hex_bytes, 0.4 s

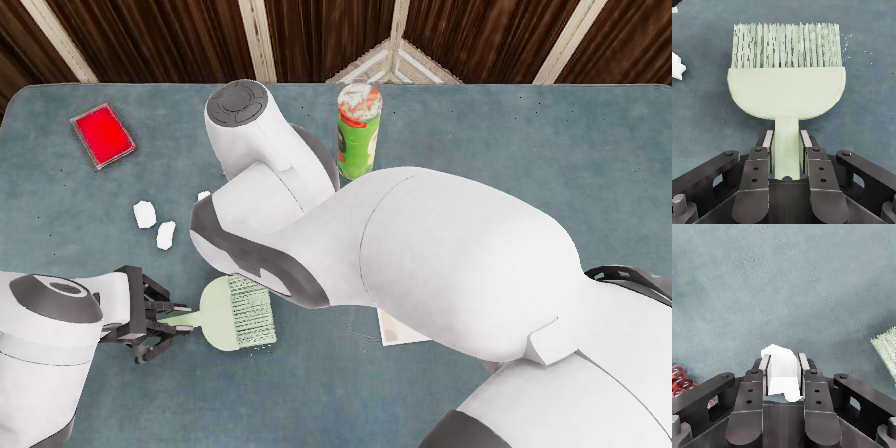R -107 781 321, 0 100 1, -37 1 -93, 23. L -250 794 145, 51 85 11, 21 0 -98, 21. Camera 859, 0 93 36, 100 0 0

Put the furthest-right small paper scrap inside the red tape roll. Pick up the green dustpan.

D4177A7507FD7EB5C4FFE5D053159D7E8680819FFC
